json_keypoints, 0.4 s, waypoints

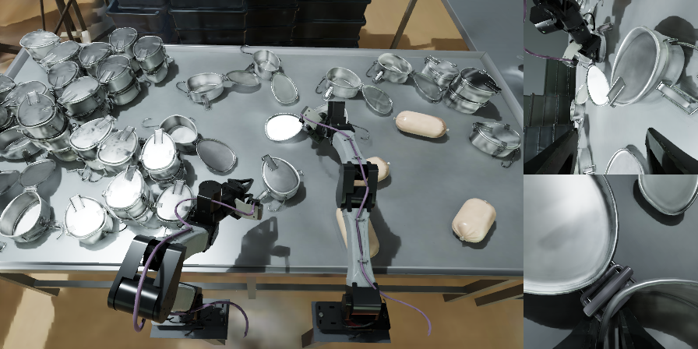R 687 -153 57, 66 37 -65, 72 -57 41, 12. L 336 72 162, 71 -60 -36, -43 2 -90, 49. Camera -125 39 969, 54 0 -84, 2 -100 2
{"right": {"points": [607.5, -197.2, 135.0, 675.6, -143.8, 50.4, 698.5, -161.9, 63.4]}, "left": {"points": [250.6, 144.1, 204.3, 321.2, 72.3, 130.5, 351.0, 70.9, 192.5]}}

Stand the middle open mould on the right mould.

{"right": {"points": [582.0, -180.3, 138.8, 637.8, -118.6, 51.8, 652.2, -133.0, 53.2]}, "left": {"points": [250.7, 144.4, 204.2, 321.2, 72.7, 130.1, 351.4, 71.3, 193.0]}}
